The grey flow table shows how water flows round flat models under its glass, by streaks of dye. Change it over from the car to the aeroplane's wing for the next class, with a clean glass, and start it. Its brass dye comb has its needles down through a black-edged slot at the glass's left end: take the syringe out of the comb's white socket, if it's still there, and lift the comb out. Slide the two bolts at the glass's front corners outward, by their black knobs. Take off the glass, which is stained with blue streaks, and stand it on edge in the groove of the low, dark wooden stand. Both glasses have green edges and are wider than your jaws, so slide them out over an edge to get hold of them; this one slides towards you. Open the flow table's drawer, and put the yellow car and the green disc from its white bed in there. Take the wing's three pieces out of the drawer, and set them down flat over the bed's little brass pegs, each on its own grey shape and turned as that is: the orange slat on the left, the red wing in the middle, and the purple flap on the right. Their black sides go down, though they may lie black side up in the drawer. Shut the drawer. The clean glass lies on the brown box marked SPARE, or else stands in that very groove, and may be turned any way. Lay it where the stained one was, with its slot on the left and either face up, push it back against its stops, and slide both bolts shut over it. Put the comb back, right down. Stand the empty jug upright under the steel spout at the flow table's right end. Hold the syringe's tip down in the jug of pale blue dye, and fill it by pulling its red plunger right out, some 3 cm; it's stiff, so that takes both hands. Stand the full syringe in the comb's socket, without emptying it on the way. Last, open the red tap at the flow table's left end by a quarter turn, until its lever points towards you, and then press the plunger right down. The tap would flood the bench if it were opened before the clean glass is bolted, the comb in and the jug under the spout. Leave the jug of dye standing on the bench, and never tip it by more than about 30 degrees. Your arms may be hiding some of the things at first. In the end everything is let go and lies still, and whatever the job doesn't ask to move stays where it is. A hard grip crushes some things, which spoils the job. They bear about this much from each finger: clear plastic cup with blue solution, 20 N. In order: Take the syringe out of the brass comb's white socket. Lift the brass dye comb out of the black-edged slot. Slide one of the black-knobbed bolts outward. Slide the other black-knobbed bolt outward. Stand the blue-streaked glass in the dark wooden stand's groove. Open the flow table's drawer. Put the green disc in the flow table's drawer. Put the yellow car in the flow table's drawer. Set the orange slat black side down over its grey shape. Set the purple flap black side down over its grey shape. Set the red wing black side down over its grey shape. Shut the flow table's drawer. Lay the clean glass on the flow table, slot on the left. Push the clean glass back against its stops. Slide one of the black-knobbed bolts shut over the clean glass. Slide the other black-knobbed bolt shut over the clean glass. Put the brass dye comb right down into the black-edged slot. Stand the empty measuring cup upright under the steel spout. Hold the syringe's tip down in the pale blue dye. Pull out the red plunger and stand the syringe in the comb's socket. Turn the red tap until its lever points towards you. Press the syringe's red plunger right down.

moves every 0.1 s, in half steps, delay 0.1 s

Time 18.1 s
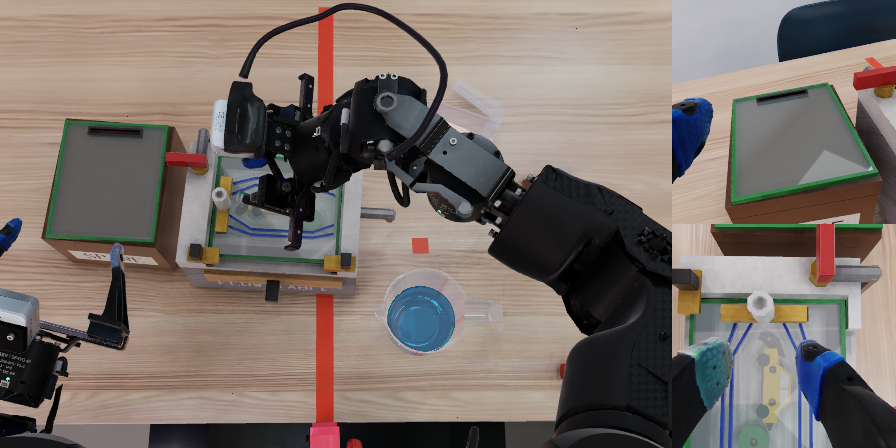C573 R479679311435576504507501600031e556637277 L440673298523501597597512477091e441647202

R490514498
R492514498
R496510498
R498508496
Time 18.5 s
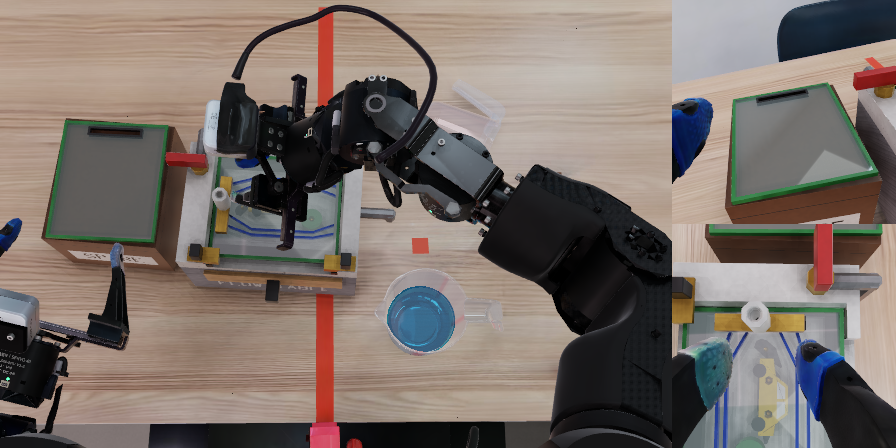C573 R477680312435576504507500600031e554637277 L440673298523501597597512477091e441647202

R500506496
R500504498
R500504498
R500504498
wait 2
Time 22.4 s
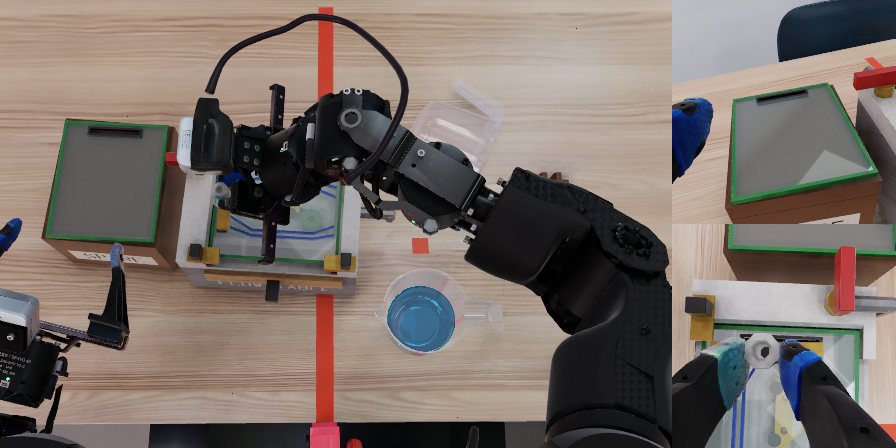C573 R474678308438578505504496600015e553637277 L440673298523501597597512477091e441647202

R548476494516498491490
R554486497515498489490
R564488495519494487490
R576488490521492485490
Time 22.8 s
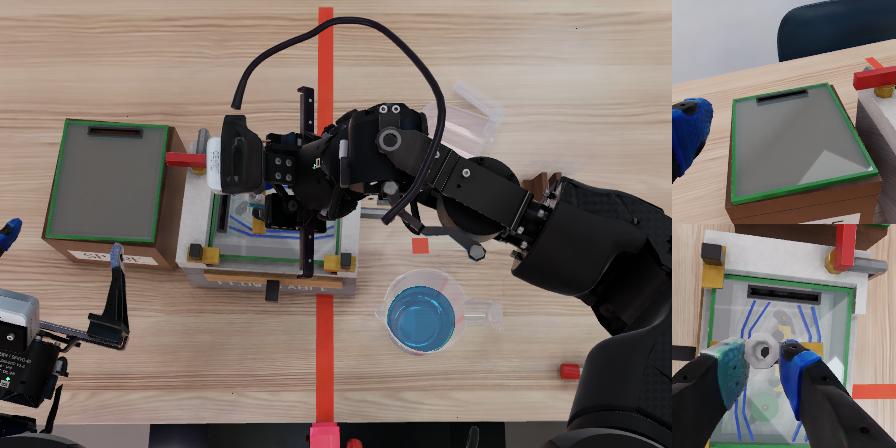C573 R484674305443581512499485599015e562635275 L440673298523501597597512477091e441647202

R580498492521494483490
R582506492521494483490
R584512490519492483490
R556510491509496488490
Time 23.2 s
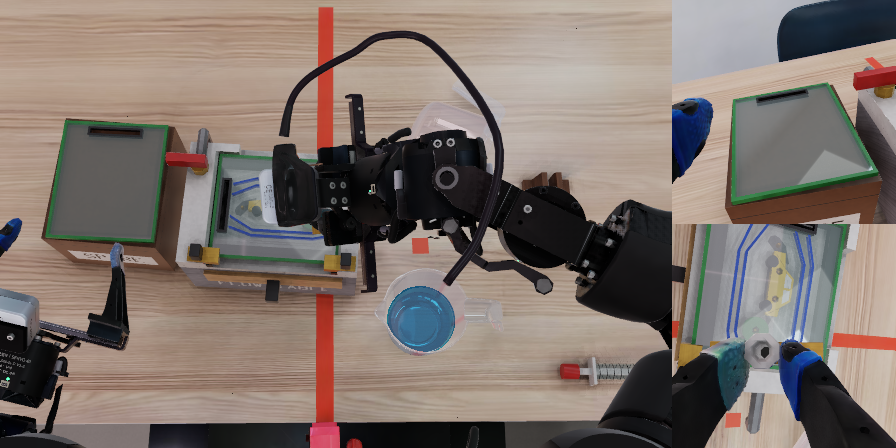C573 R498673304450584522491470595015e572631269 L440673298523501597597512477091e441647202

R556514493509496488490
R562518491513492485490
R580526488515492481490
R556518489509496488490
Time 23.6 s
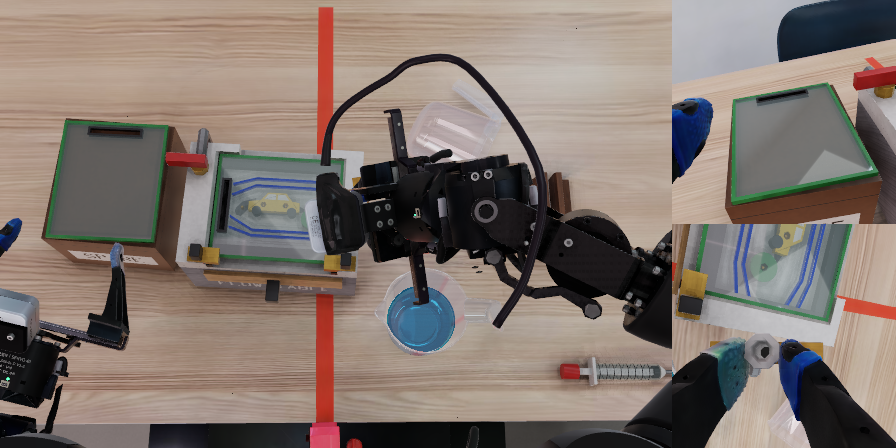C573 R509676303457586527483463591015e579628263 L440673298523501597597512477091e441647202

R556522489507494486490
R562526489511490483490
R577532486513490479490
R553522487507496486490
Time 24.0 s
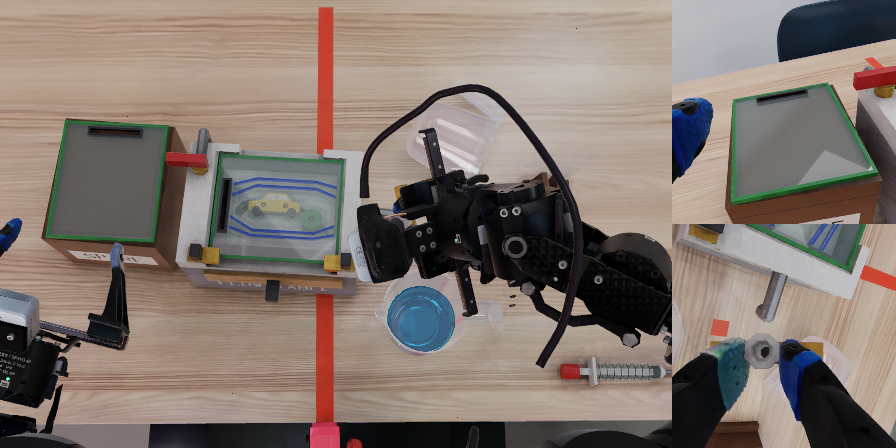C573 R520679301464587533474457586015e585625257 L440673298523501597597512477091e441647202

R553526485505494486490
R559530485509490484490
R575538482511490477490
R573538482511490477490e514488459
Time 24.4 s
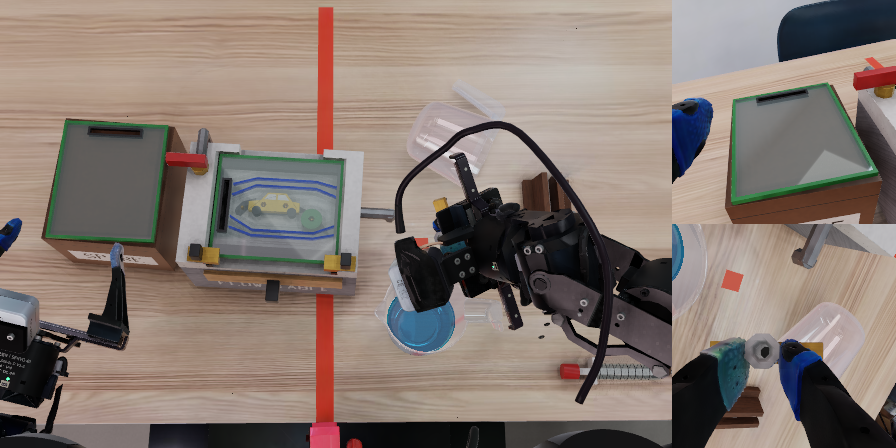C573 R529684300470588536465454582015e588622251 L440673298523501597597512477091e441647202

R571538481509488478490e512492461
R565538481507490478490
R567540479507488478490
R567540479509484476490
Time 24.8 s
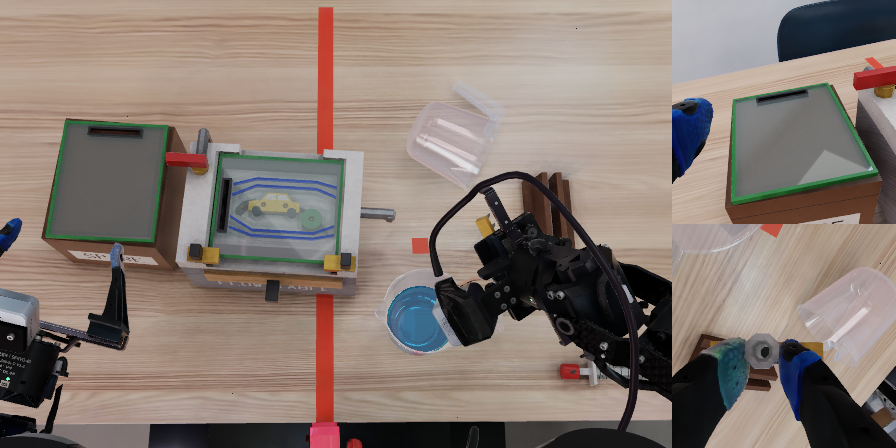C573 R543691297480589542449454573015e590619244 L440673298523501597597512477091e441647202

R559536477505488478490
R557534479507488478490
R559536479509484474490e503502478
R549532480503488478490e501506480
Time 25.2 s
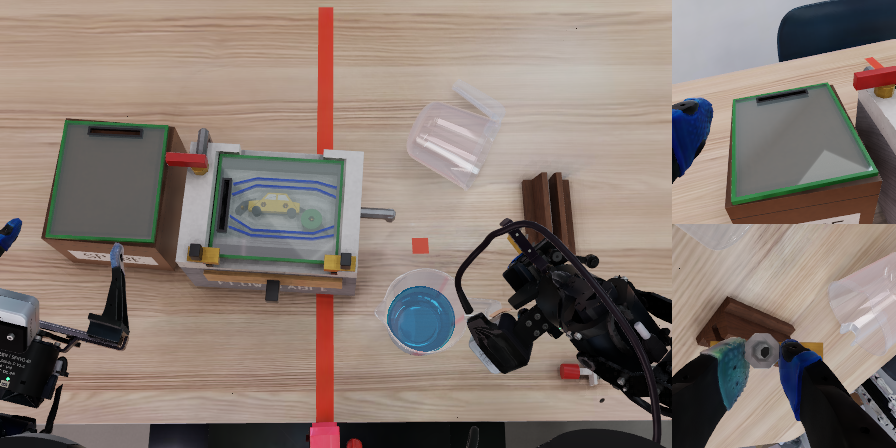C573 R554697294489588547435458563015e591617242 L440673298523501597597512477091e441647202

R549534474503486478490
R555538473507480474490
R565542473506478468490
R565540471506478466490
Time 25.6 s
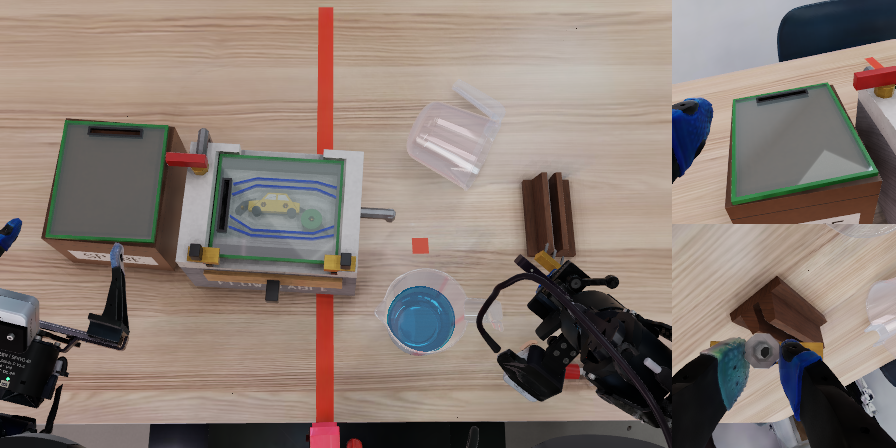C573 R563704290498586550421468553015e591618239 L440673298523501597597512477091e441647202

R557536477506478468490
R551536478505478470490e495522484
R547532484507478470490e495524482
R545530480505482472490
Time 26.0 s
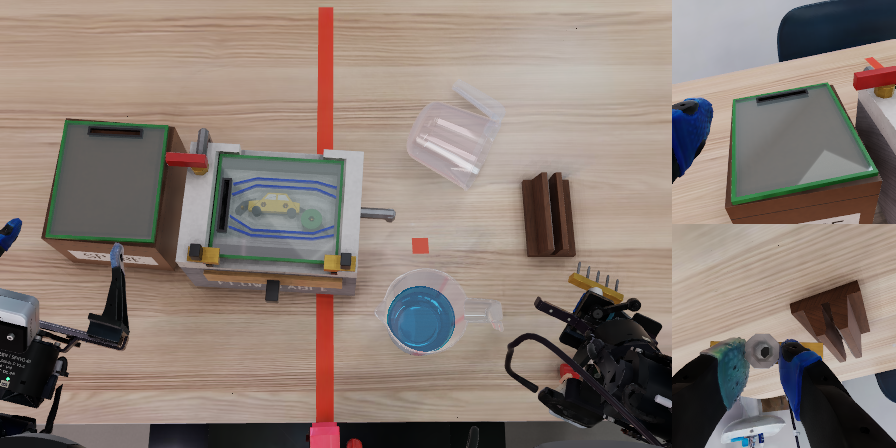C573 R575710287509582556408485537015e591620238 L440673298523501597597512477091e441647202

R527522483501490482490
R520514493501492486490
R518512497501492488490
R516518495502494490490
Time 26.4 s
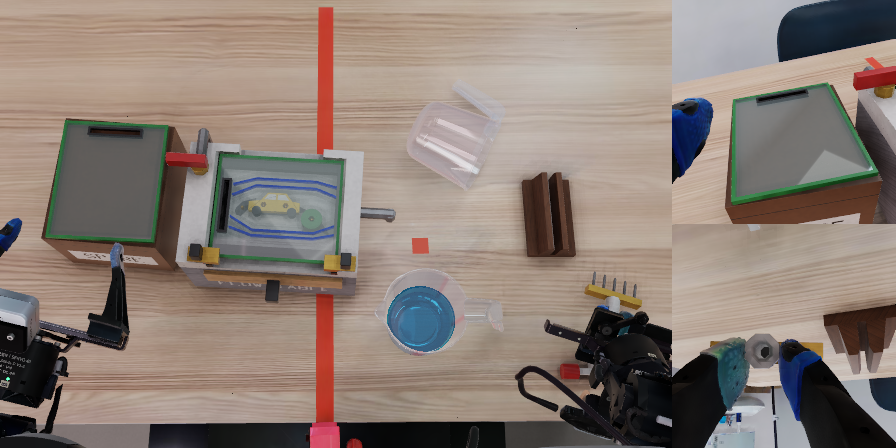C573 R581713285515580558404496529015e590623237 L440673298523501597597512477091e441647202

R510520498502496492490
R504520498
R500518498
R498516500
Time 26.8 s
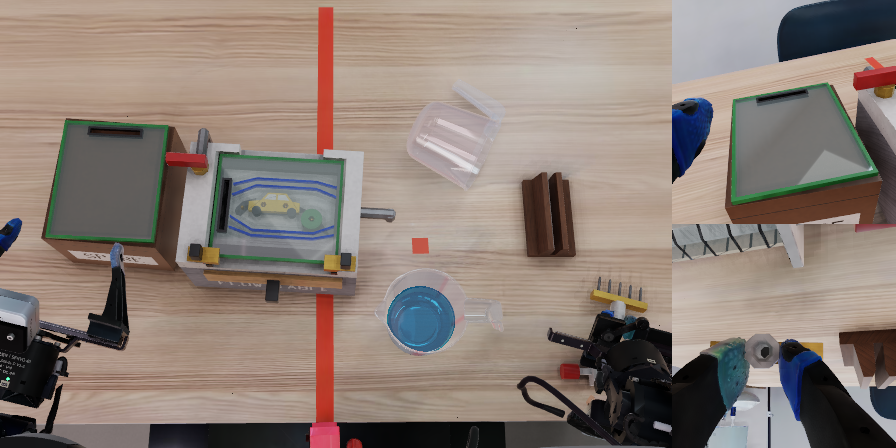C573 R583716285517579559404501527015e589626237 L440673298523501597597512477091e441647202

R498516500
R498516500
R498512500
R498506500
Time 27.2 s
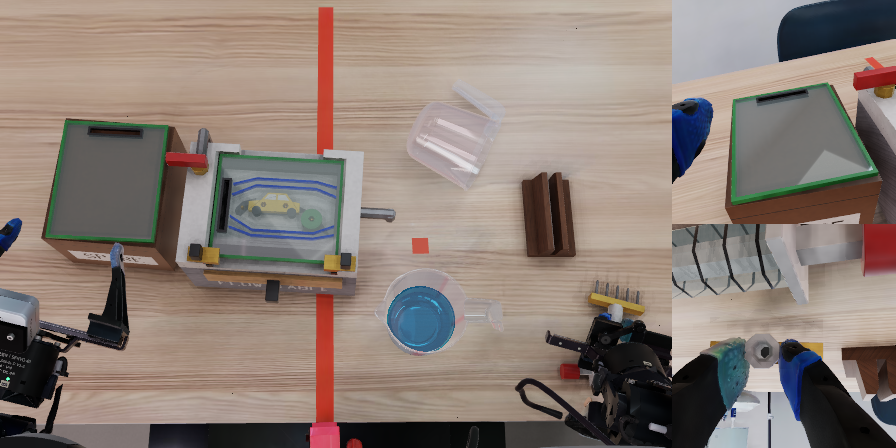C573 R583719284518579559404501527015e588628237 L440673298523501597597512477091e441647202

hold
hold
hold
R498500502502500500515 L506502502492502504481
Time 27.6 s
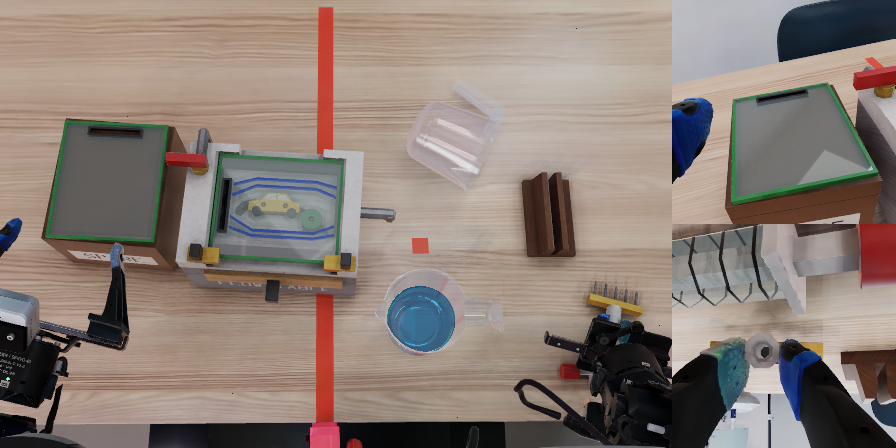C573 R583720284517579559404501527015e588629237 L440673298523501597597512477091e441647202

R498500502500500500515 L510504502484506507481
R496486490500500500512 L516500501477512511471
R495470478 L520504499471514515480
R497466472 L524502499469516518470
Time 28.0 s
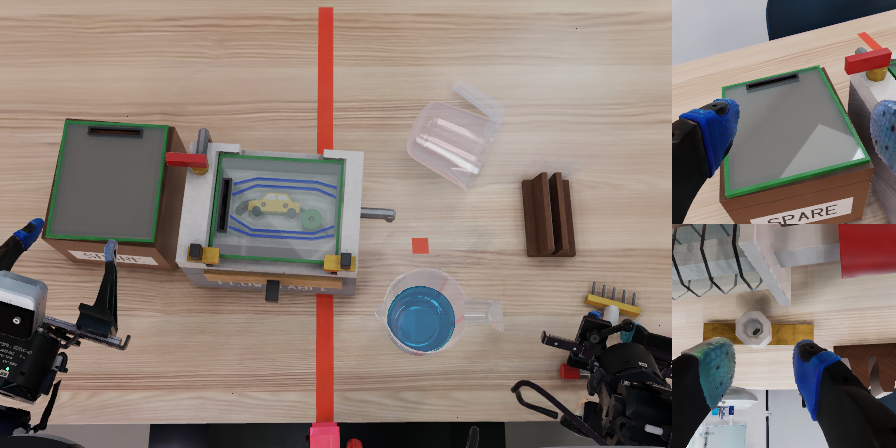C573 R581718284516578560404500527029e588628237 L442674299527515595595514471060e439646201

R503470474 L526504499469516516479
R503482484 L526502501469516516474
R506494492 L528502503469516518484e453480518
R506500496 L528500505471516517479e449480528
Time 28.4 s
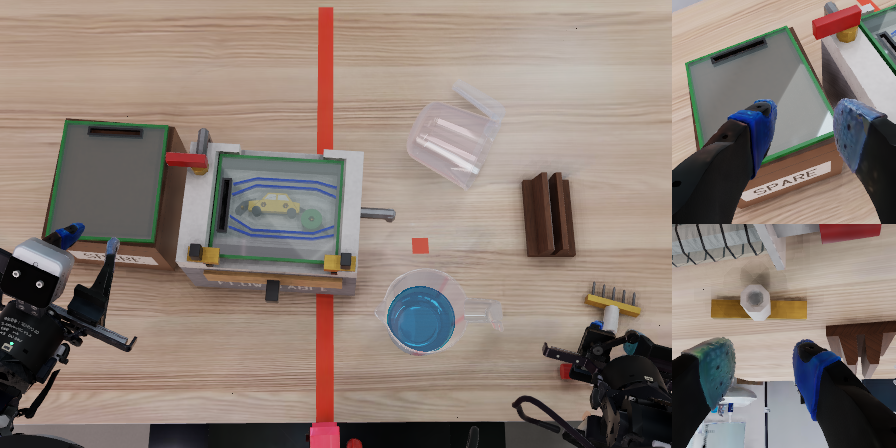C573 R580714281516578560404500526029e590623236 L447676299533540586590515459026e434643202

R504500496 L532500502471518517487
R504500496 L532500504471516515491
R504500496 L532498506471516515500
R504500498 L534498506473518515500
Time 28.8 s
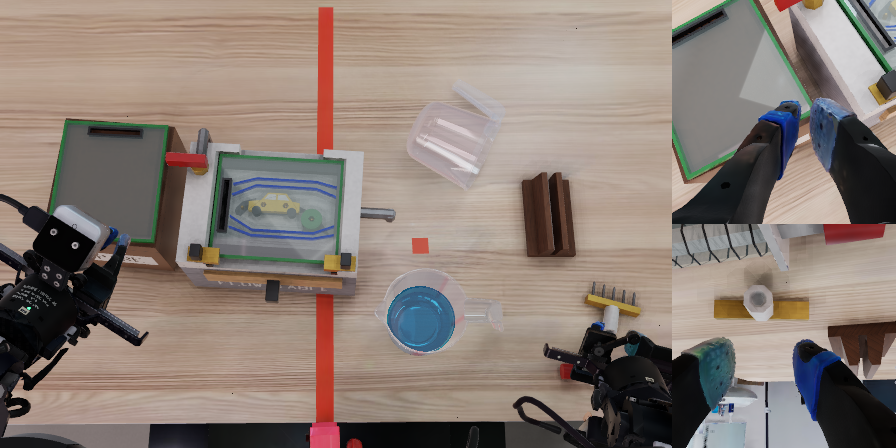C573 R581714281517578560404500527029e590623236 L452678298535562570584513447006e425641209

L534494508475518517500
L536496508473516517500
L541494510475516517500
L547490512475516517500
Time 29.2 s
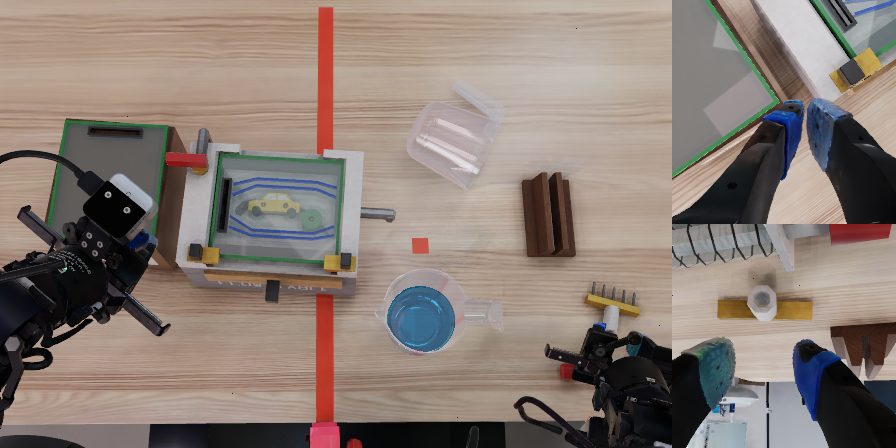C573 R581714280517578560404500527029e590623236 L459680297533580549576508436004e421643222

L553490511475516515500
L557486515481514511500
L553490513484512509500e514504587
L539490510492508504500e501488562
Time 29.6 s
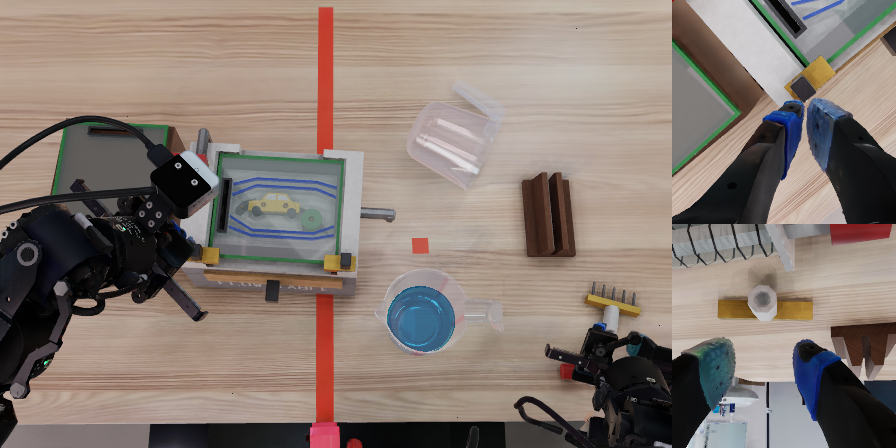C573 R581714280517578560404500527029e590623236 L468680297528591529569502428004e423647239

L520494509494506506500
L514498505494504506500
L518506503496504502500
L514512501498502500500e491482520
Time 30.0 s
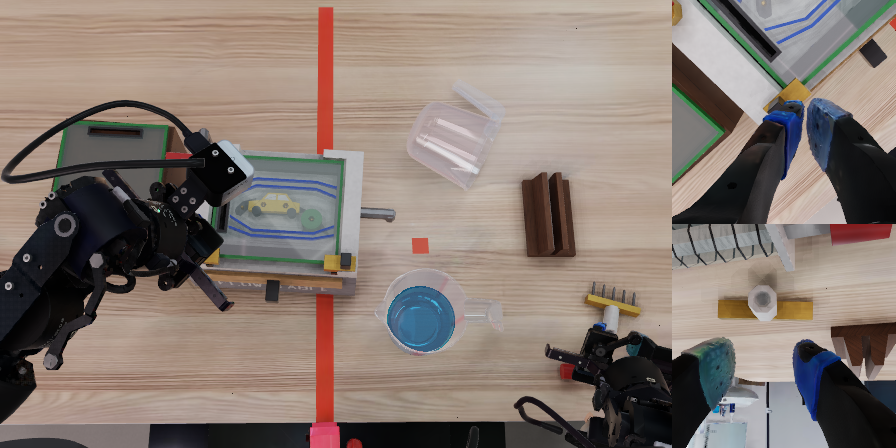C573 R581714280517578560404500527029e590623236 L473680297526594523566500425004e424646247

L506512500e481474519
L494510502
L494510506
L498516502
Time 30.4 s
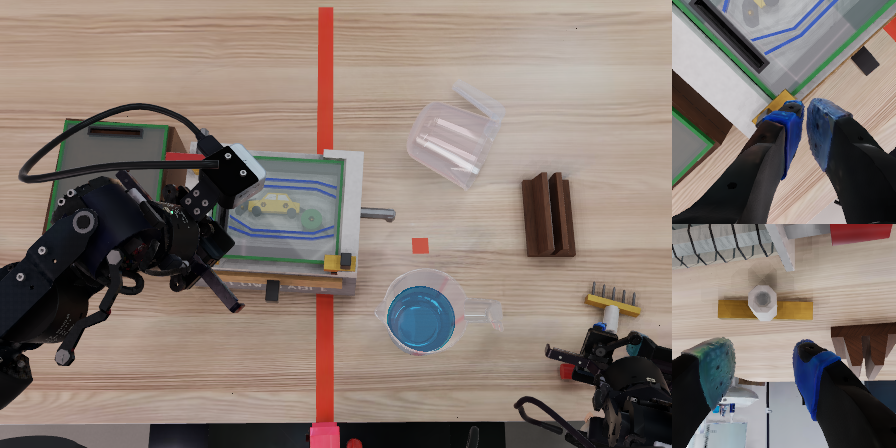C573 R581714280517578560404500527029e590623236 L475682297526594522566499425004e423644249

L498518500e488482509
L498516496e486480511
L492506500
L494500506
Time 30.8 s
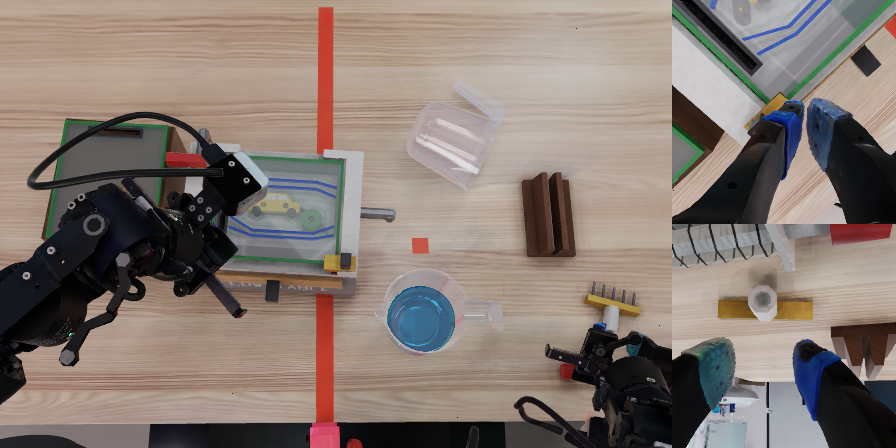C573 R581714280517578560404500527029e590623236 L475685297526594522566499425004e421642250

hold
hold
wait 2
L500514500
L500528498
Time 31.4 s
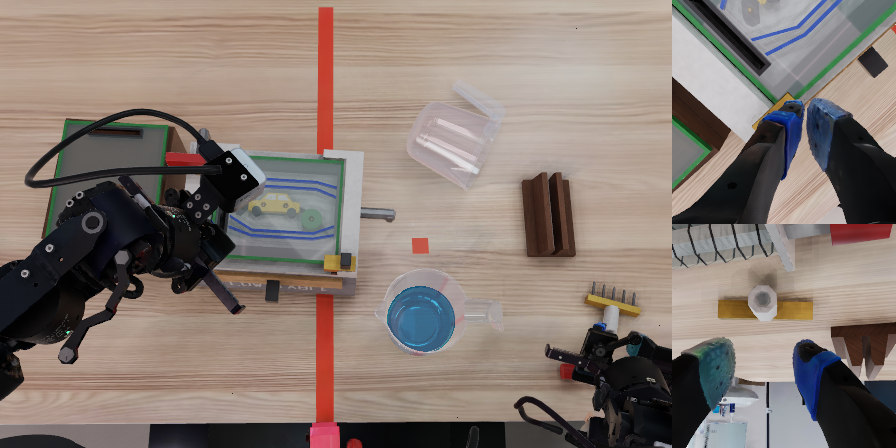C573 R581714280517578560404500527029e590623236 L475685298526594523566500425004e421641250

L498532496
L498528492
L494516494
L488508497e490488500
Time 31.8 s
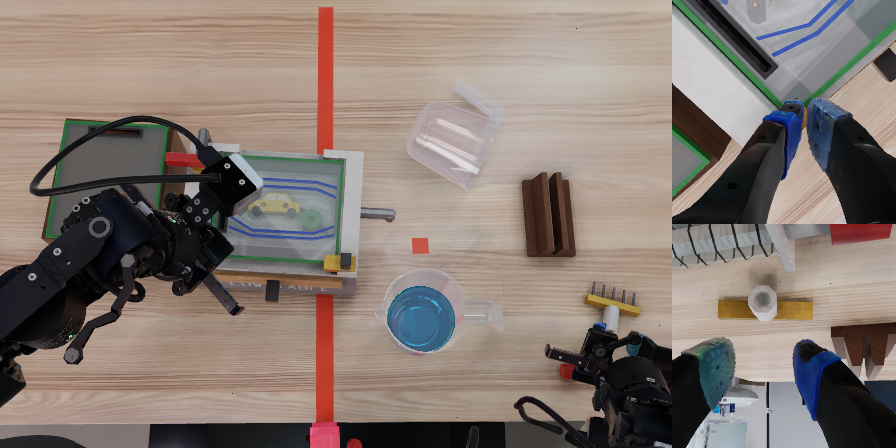C573 R581714280517578560404500527029e590623236 L474689298526594523566500425004e421642249

L482504497e486482499
L476502501
L476500503
L484500501
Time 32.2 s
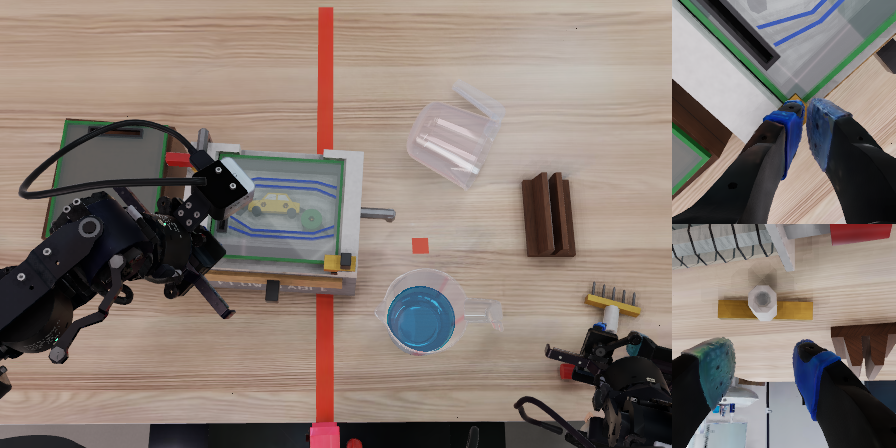C573 R581714280517578560404500527029e590623236 L472690297527594523566499425004e419640248

L484502501
L482502501
L478502501
L480502501
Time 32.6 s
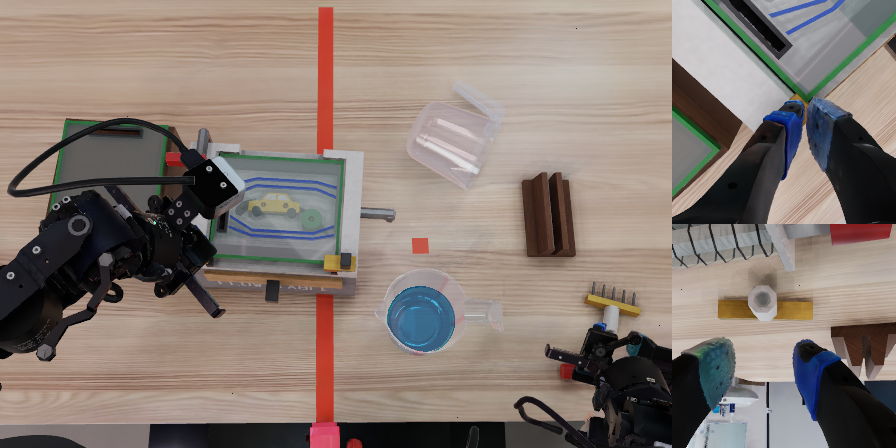C573 R581714280517578560404500527029e590623236 L470690298527594523565499424004e418638248

L488502499
L494502498
L494504498
L494504498
L494504498
L494504498
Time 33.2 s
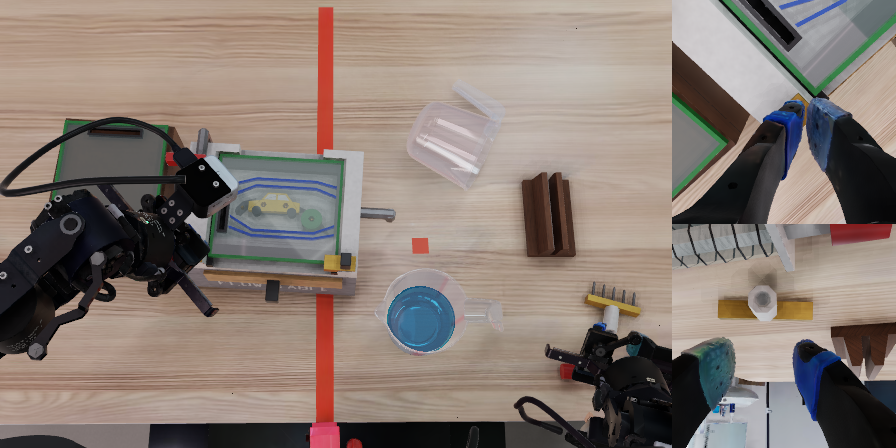C573 R581714280517578560404500527029e590623236 L468690298527593523566499424004e417638247

L494504498
L494504498
L494502498
L496502500
L496502498
L496502500
L496502500
L496502500
L496502500
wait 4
L504496500
L510492500
L510484500
L512476499
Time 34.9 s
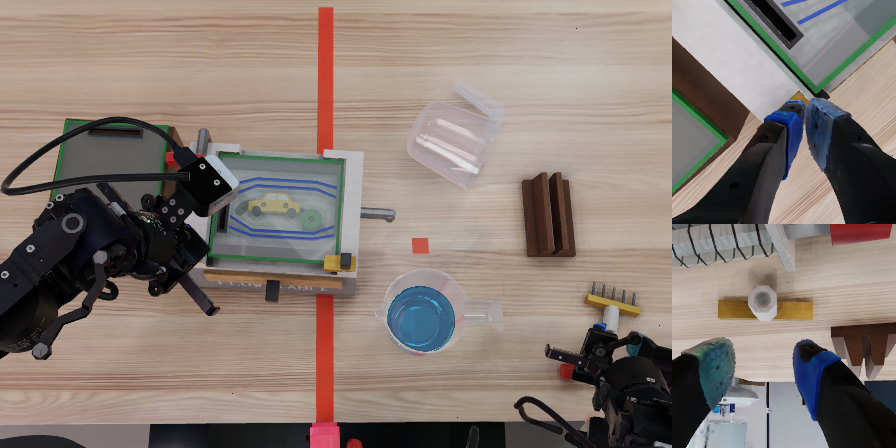C573 R581714280517578560404500527029e590623236 L468689298525594522567500425003e417638247

L518470501
L524466505504506494500
L536470506506510490500
L548472506507512488500
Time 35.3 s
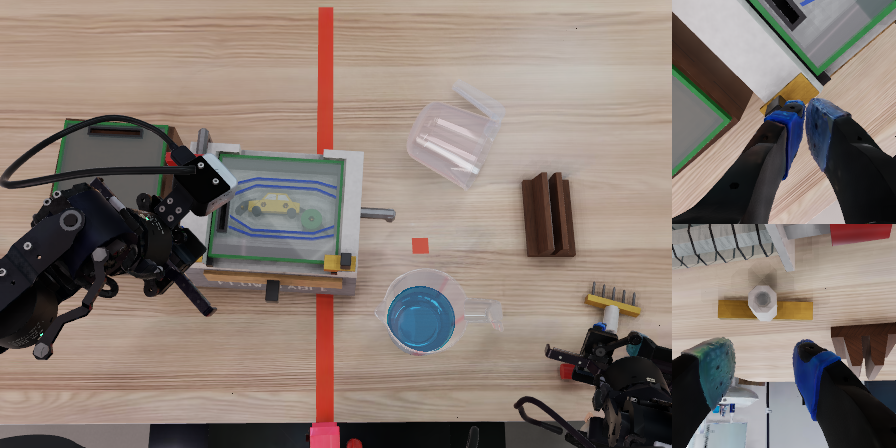C573 R581714280517578560404500527029e590623236 L467687297521596520567501426003e418638248

L570474503509516484500
L592472504511520481500
L604472501511524479500e528516535
L608470501511526477500e530514539
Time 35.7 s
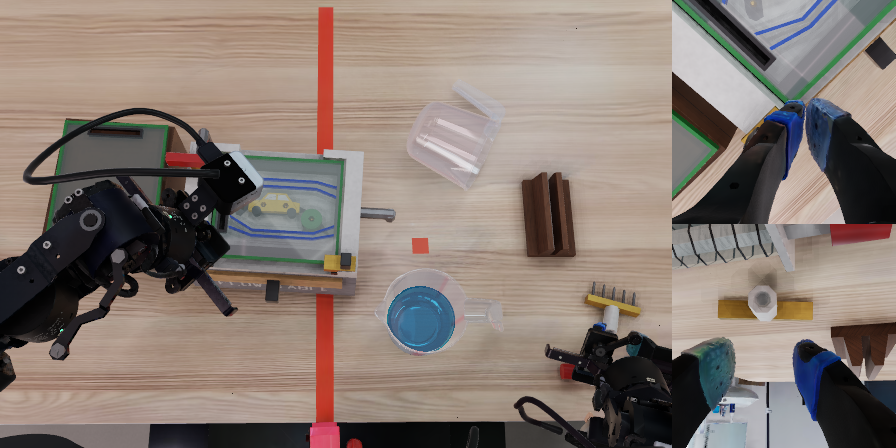C573 R581714280517578560404500527029e590623236 L473685297525594521563501422003e420640251

L600468501513524477500
L594468501513522479500
L584472498509520482500
L576472498507518484500
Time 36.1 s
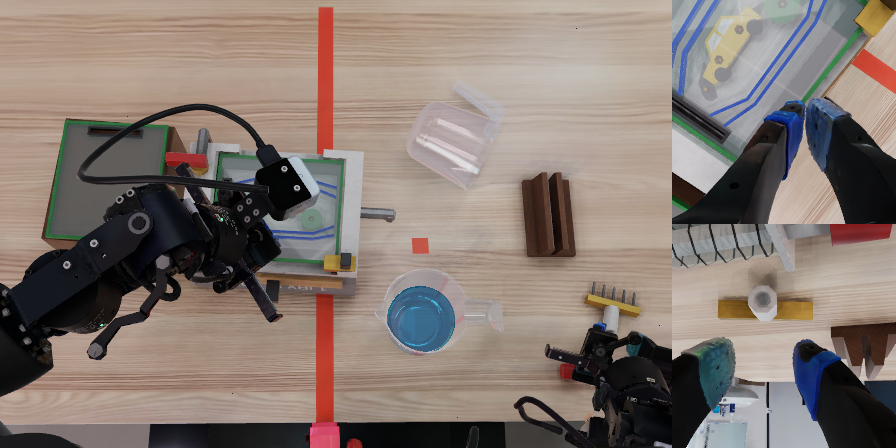C573 R581714280517578560404500527029e590623236 L489683297535591522552500415003e425643256

L562476499507514486500
L552480497505512486500
L542490496505510488500e507498514
L536496498503508488500e504496510
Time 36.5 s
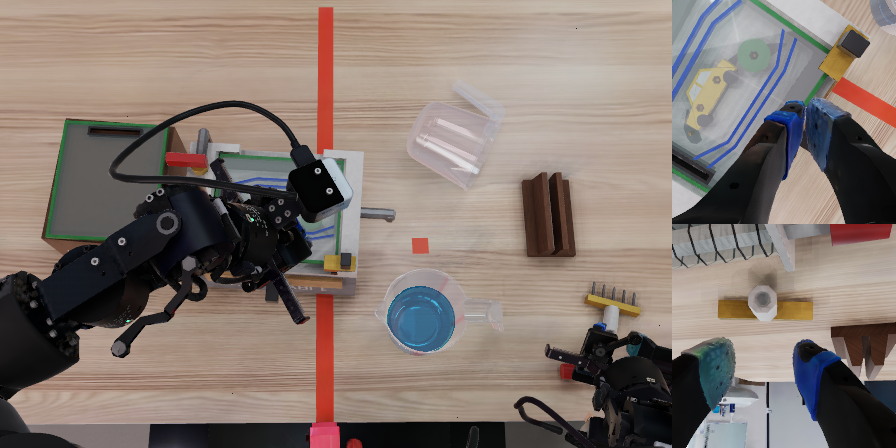C573 R581714280517578560404500527029e590623236 L496682297540589522548500412003e429644259

L528494499504508490500
L524494499504506490500
L524496497504506490500
L524500495502506490500
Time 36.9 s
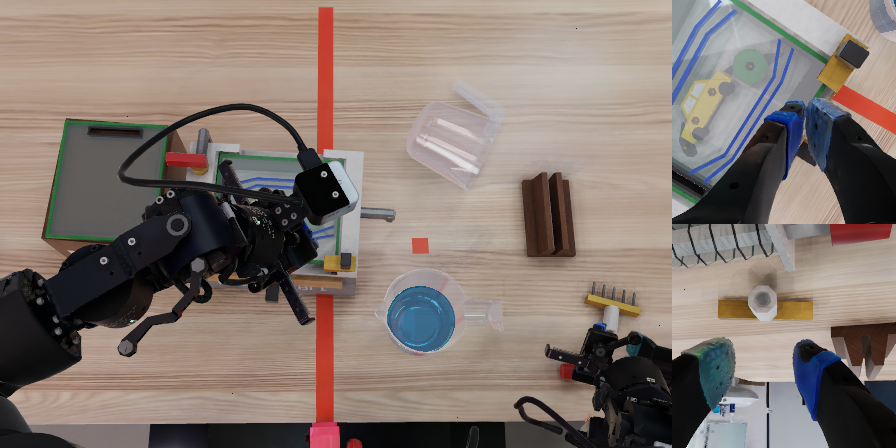C573 R581714280517578560404500527029e590623236 L497684298541589523547501412003e429644260

L524502493502506492500
L524498493502506490500
L526492493502506490500
L524488495502506490500
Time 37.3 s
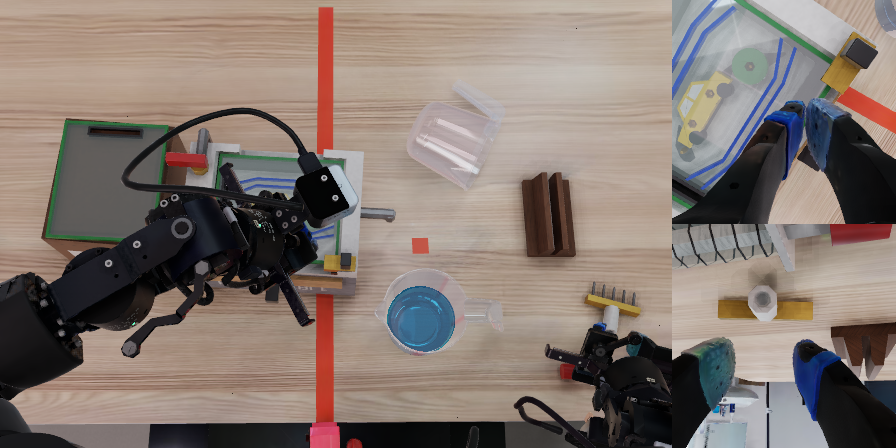C573 R581714280517578560404500527029e590623236 L497686298540589523547502412003e429645259

L524486495502506490500
L524486495502506490500
L524486495502506490500
L518488495502504492500
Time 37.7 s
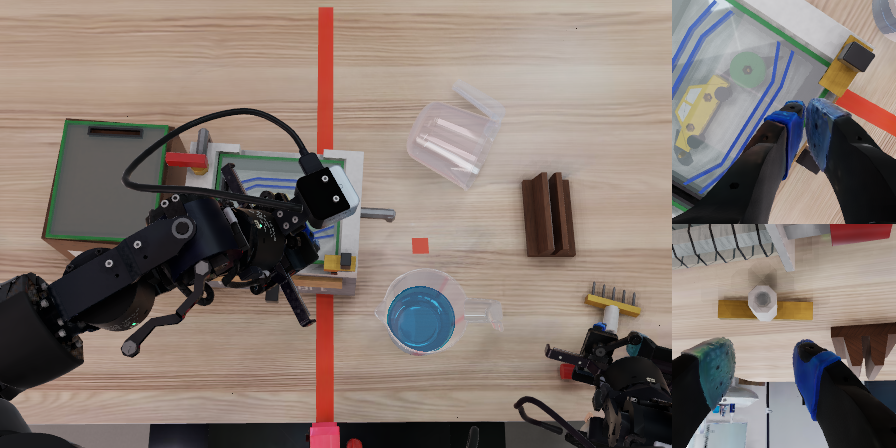C573 R581714280517578560404500527029e590623236 L498686298542588523546501411003e429645259

L512492497
L508496498
L504498500
hold
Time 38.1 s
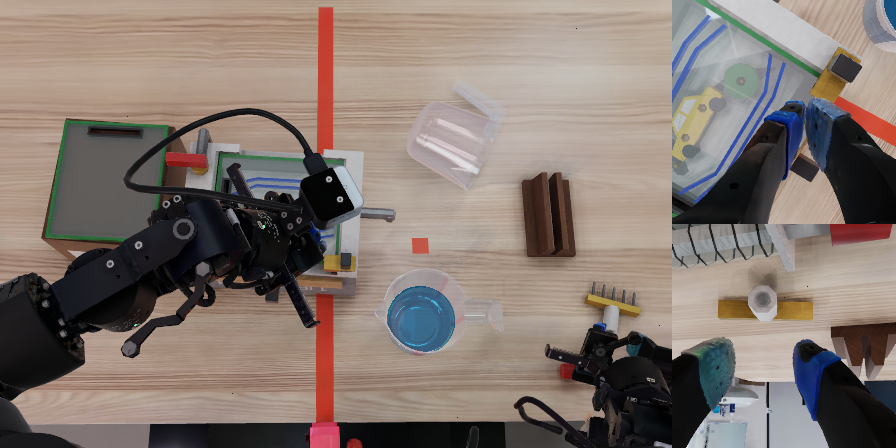C573 R581714280517578560404500527029e590623236 L499685297544587523545500411003e429645259

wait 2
L504512498
L506526496
L508530494
L504526494
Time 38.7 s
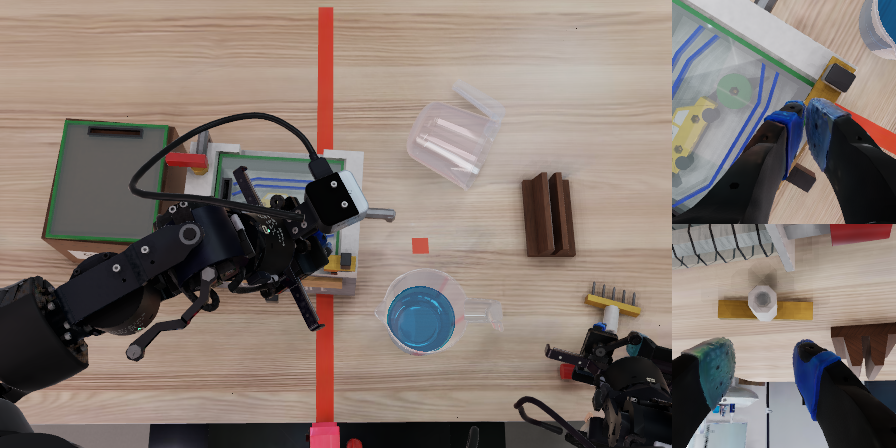C573 R581714280517578560404500527029e590623236 L501686297546586523544501410003e430645259

L510514498
L514508497
L518504497
L516504499
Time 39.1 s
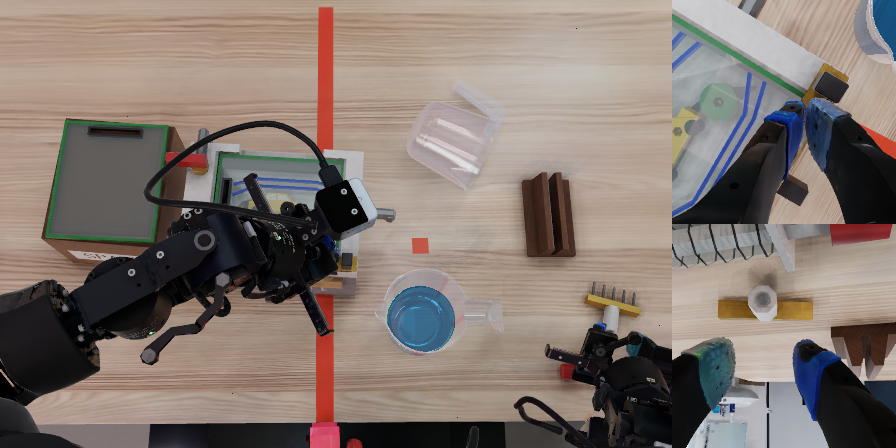C573 R581714280517578560404500527029e590623236 L503689296546586523544500410003e432647259

L516504499
L508504500
L510502500
L510502500
